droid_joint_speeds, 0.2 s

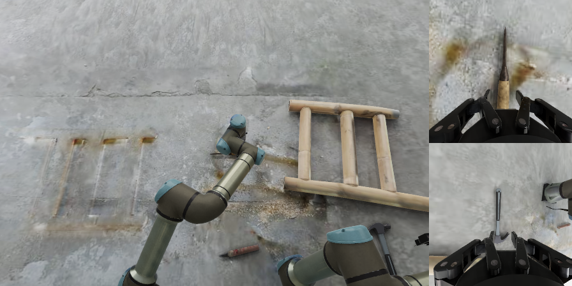R joints 15 -75 85 -84 -89 -83, 265 -741 242, -4 28 -96, -13 95 28, 45. L joints 61 -33 52 -109 -91 56, 782 -17 15, 0 0 -100, 100 9 0, 66. Camera -18 -14 1530, 49 7 -87, 3 -100 -7

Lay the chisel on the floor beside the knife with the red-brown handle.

[0.00, 0.00, 0.00, 0.00, 0.00, 0.00, 0.48, -0.01, -0.02, 0.04, -0.05, 0.02, -0.01, 0.69]
